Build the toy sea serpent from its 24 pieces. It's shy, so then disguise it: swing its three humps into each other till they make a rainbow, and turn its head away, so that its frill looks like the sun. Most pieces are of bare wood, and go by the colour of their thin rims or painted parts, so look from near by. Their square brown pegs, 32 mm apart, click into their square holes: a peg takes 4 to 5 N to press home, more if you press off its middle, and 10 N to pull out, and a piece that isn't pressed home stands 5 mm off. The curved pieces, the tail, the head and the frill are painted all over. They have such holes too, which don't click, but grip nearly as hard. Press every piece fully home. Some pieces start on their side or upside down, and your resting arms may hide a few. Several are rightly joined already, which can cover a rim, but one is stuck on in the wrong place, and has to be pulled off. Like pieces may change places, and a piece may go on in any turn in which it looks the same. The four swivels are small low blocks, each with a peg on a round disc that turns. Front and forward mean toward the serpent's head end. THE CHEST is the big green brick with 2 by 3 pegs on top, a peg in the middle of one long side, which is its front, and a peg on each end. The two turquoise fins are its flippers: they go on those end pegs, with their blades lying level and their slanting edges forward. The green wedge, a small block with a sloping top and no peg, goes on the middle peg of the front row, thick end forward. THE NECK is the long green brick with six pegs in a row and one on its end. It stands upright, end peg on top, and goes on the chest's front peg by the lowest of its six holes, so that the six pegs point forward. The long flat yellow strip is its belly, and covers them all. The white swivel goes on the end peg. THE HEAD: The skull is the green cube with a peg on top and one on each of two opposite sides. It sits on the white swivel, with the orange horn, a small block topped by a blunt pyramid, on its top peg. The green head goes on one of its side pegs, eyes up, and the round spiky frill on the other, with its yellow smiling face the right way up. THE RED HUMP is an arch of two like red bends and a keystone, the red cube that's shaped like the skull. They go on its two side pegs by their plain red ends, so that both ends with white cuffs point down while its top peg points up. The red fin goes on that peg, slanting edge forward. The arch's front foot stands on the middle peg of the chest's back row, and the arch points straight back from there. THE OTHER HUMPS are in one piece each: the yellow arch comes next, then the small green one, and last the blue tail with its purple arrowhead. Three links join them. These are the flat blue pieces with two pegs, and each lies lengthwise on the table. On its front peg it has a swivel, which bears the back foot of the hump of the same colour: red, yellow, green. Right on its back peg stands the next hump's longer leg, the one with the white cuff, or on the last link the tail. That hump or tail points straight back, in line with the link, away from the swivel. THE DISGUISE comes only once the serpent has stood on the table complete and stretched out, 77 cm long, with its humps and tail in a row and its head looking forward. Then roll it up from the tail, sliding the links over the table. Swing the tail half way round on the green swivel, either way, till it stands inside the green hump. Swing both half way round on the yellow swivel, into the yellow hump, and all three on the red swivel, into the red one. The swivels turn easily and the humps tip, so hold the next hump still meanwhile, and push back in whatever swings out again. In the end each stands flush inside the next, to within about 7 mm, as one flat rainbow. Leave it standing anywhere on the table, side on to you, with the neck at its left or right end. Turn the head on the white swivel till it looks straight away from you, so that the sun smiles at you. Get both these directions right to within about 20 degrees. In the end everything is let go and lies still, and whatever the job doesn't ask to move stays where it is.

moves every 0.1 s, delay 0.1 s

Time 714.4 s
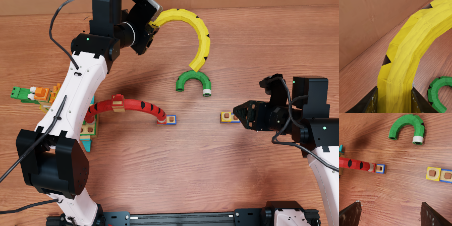C571 R545680311446573543583554514055 L488670370555557561570509429028

R500452485505484516500 L526502479504520498490
R495453488508484517500 L529500476505522498490
R492453483507484519500 L531499472506524498490
R482470490508487516500 L533499467507526497490
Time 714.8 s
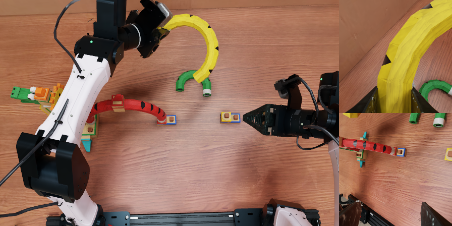C571 R547670303431566529572568515055 L496666365566551555556515418028

R473490502511490511500 L534499465508526497490
R474500502507494508500 L525502471505521497490
R481500495499498508500 L524505467505522498490
R491493499498500507500 L525507462506523498490
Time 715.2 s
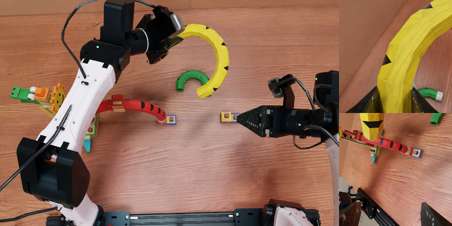C571 R541669303424559527565571526055 L505662357578545544538523410028

R494491499500500506500 L520508468504519498490
R494491499501499505500 L520509464504520498490
R494491499501498505500 L518511460505521498490
R494491498501498505500 L516513463504519498490
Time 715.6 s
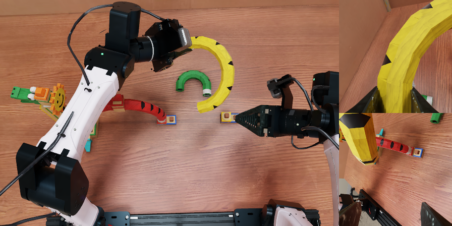C571 R541669303424559528565572524055 L511662349585541534523530407028

R494491498502498505500 L516515459504519497490
R494491498502498505500 L514517457504519497490
R494491498501498505500 L513519455503519498490
R494491498502498505500 L510516465501515499490
